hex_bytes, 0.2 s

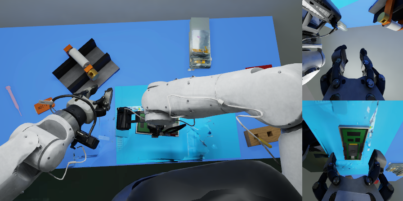R 13 943 173, -6 100 0, 2 0 100, 103. L -135 760 221, 43 60 67, -89 15 44, 37. Camera 1005, 0 97 25, 100 0 0

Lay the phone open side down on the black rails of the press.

7F880080C80080080022A800800800800800800B40
